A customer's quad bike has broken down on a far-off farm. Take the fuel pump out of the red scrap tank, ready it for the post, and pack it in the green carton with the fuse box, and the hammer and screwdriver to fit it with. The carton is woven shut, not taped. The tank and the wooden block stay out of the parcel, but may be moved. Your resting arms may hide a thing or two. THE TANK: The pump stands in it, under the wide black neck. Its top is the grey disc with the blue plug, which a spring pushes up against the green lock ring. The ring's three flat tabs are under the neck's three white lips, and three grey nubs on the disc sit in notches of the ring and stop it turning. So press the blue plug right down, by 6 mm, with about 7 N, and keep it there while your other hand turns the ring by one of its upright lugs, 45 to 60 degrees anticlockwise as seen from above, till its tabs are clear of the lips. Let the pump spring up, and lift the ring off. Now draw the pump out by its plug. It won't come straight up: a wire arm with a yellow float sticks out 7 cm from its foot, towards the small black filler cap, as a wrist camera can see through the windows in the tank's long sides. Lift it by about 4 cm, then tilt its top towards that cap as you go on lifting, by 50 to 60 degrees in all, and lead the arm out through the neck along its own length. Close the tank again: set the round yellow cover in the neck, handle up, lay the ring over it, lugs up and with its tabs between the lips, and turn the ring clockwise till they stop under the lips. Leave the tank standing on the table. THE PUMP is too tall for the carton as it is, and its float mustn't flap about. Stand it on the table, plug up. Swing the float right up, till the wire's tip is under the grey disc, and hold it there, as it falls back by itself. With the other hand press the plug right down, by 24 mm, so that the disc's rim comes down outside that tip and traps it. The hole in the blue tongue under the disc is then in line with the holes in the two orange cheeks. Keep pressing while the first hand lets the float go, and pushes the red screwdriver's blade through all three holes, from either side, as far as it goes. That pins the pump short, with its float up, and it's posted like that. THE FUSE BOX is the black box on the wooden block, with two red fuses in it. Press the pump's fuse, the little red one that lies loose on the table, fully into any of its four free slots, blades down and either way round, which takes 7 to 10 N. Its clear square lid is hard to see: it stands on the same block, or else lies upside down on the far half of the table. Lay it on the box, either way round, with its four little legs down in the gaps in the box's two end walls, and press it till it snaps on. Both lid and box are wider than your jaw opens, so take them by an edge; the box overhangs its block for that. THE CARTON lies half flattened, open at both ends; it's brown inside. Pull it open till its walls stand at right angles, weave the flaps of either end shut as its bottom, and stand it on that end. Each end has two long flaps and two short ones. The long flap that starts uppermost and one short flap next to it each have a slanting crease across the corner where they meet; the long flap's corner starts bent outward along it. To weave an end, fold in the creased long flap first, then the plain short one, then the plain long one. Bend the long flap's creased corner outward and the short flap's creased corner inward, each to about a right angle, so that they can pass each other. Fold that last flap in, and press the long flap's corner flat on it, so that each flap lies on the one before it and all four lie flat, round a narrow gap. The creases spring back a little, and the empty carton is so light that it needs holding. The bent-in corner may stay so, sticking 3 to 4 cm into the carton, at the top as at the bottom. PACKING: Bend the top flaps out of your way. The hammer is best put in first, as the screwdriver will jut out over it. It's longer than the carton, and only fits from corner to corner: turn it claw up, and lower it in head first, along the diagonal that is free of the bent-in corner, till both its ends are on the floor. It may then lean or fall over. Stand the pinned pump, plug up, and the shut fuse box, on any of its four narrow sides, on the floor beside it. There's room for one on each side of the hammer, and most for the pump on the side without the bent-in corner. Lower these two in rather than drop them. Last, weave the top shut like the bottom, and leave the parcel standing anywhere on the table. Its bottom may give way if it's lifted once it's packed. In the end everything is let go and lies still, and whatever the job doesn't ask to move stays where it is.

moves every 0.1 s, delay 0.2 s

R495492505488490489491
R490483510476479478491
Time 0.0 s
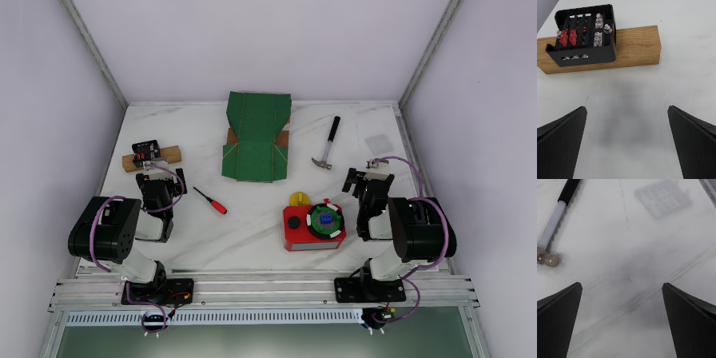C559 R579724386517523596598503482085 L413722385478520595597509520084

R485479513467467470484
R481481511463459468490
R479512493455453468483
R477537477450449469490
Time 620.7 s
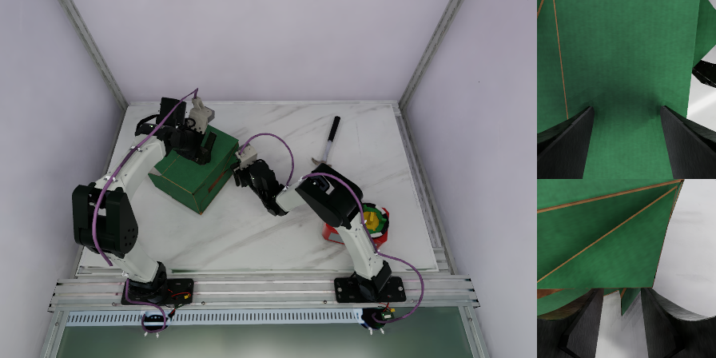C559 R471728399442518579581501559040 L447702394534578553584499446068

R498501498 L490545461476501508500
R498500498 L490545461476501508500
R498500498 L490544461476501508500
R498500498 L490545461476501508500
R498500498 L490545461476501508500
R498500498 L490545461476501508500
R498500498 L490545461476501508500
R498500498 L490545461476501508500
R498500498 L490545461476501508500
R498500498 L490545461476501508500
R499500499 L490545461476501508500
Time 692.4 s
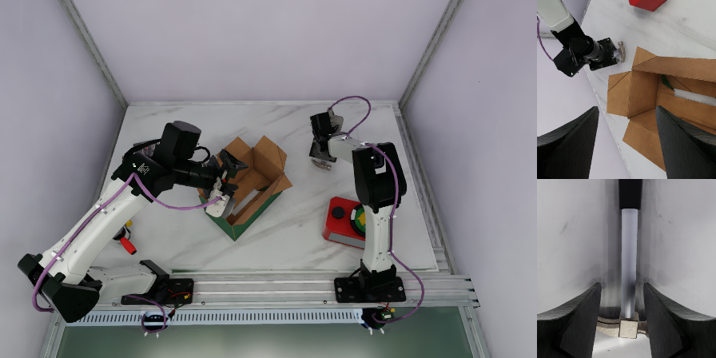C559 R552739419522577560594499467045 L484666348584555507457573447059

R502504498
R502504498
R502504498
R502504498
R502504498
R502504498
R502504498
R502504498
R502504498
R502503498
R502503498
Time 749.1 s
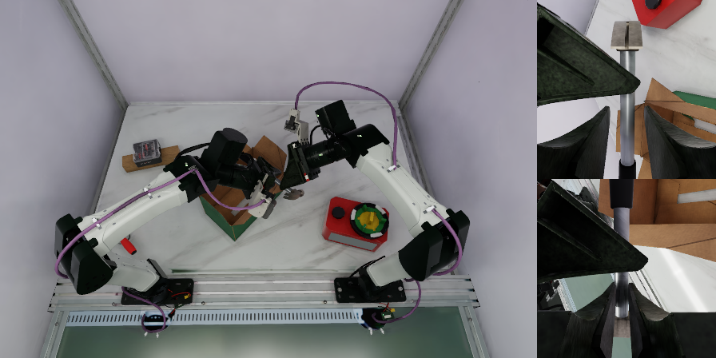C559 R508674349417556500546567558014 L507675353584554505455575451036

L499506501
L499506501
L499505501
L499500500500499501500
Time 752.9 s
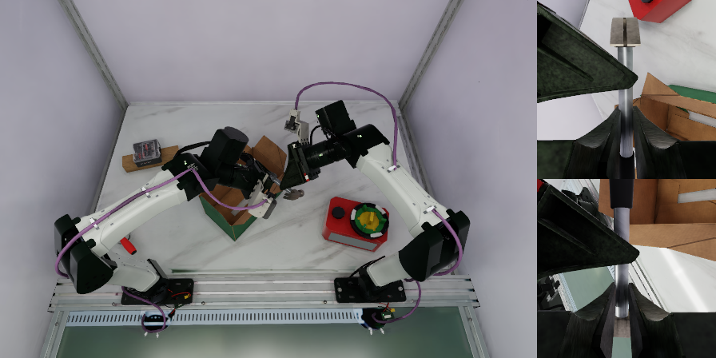C559 R508674349417556500546568558014 L505674352581558507453572450012

L501499500500500500487
hold
hold
hold
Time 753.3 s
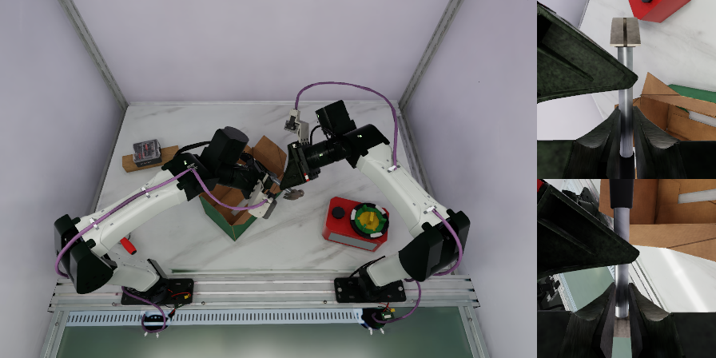C559 R508674348417556500546568558014 L505674352581558507453572450012

hold
R501500500500500499514 L501497501
R500500500500500500505 L501495501
R500500500500500500522 L501492501
R501502501500500499514 L502484502502500497490
R501503501499501499531 L502482502503500496490
R502506502498502497520 L504475503504500494490
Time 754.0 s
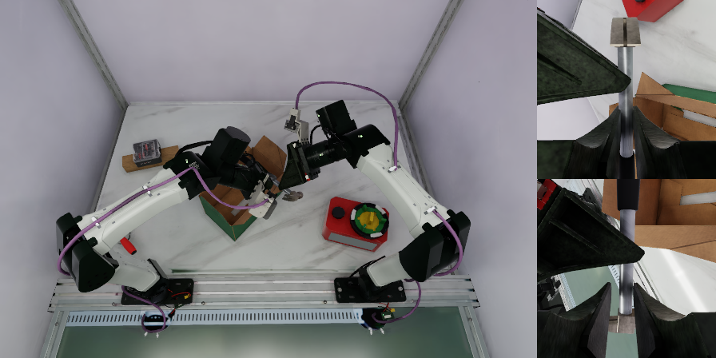C559 R507672348416554499544568559030 L504676351579561505450569447012

R509502510498502496513 L505469504506500493490
R516496518498502495500 L506467504506500492490
R528487520498502494500 L506468504506501492490
R536483520498501494500 L506471504505501493490
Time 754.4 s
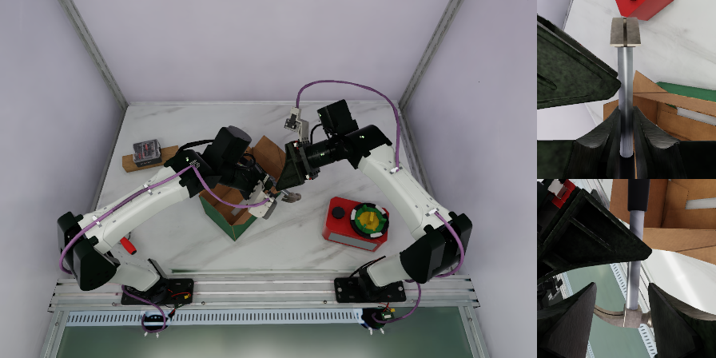C559 R508670348414552499541569560055 L504676351577563505449567446012

R550488510496502491500 L506471504505501493490
R559492502495502489500 L506471504505500493490
R573513502500513480476 L505470504504500493490
R582534504505522473476 L504470504504499493490
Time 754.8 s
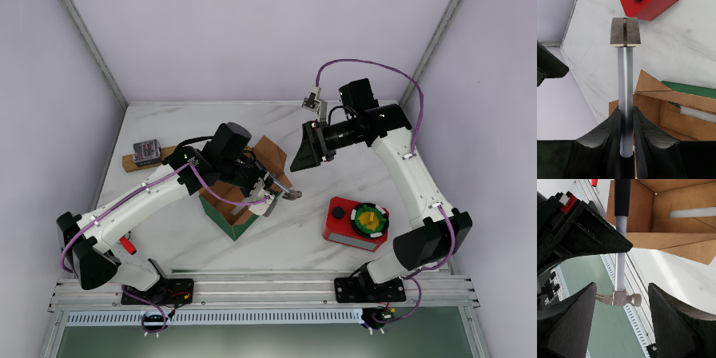C559 R518660356414551506544566561055 L504673351578563505449567446012

R590551506508532466462 L504471505503497493490
R596557509511538461478 L503473506502495493490
R599555519514543459475 L500478509498489494490
R602555528514547459489 L498480512494484495490
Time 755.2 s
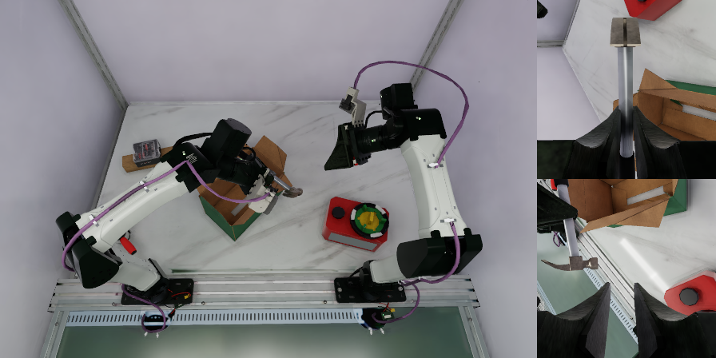C559 R540664357427562528566553553018 L504670352578563505449567446012

R603554532512550462495 L495484517490477496490
R603549533511552464500 L492485520487470496490
R578533527508540473500 L489487522485466495490
R554518521504527481500 L487489523484463494490
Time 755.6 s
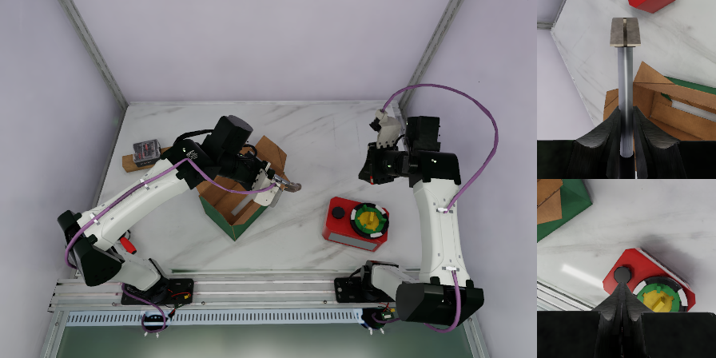C559 R563678360466572561594521528000 L502670354575566511456561434012

R535506515502517488500 L486489524484461493490
R526507509499513491500 L487489524485460492490
R522510504496511493500 L486488526486458491490
R519512501495510493500 L485488527487457491490
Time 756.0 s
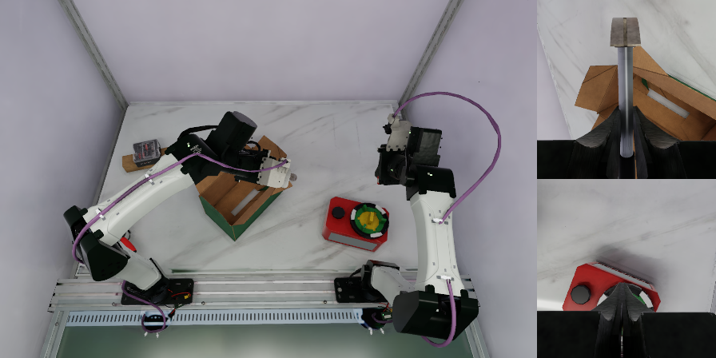C559 R575682365489569572599506509000 L499673358568570521479546414012

R518513500494509494500 L484488529489456490490
R517513500494509494500 L483488529490456489490
R517513500494508494500 L483489528491456488490
R517513500494508494500 L483488528492455487490
